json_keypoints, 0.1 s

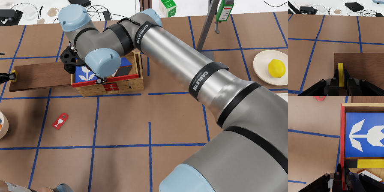R 552 173 154, -1 0 -100, 99 13 -1, 7. L 600 584 135, 64 5 -77, 8 -100 0, 13. Camera 177 -12 798, 42 4 -91, -2 -100 -5
{"right": {"points": [552.7, 173.2, 273.9, 538.4, 171.4, 154.0, 565.3, 174.9, 153.8]}, "left": {"points": [523.8, 577.8, 227.5, 601.5, 567.7, 135.1, 598.7, 600.2, 134.9]}}

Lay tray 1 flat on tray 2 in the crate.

{"right": {"points": [561.0, 171.7, 273.9, 550.0, 170.4, 154.0, 570.1, 172.8, 153.8]}, "left": {"points": [523.8, 577.8, 227.4, 600.9, 573.9, 135.0, 599.2, 593.8, 135.0]}}
